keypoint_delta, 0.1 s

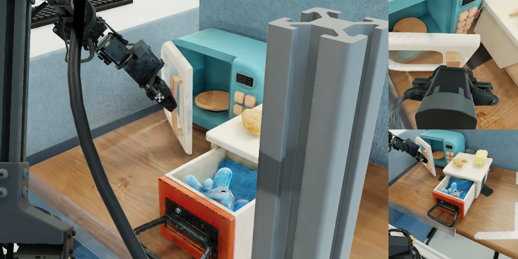R -41 315 679, 63 77 12, 26 -7 -96, 18. Camera 403, 0 47 88, 100 0 0

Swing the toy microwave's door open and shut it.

R492500503504499488499500496
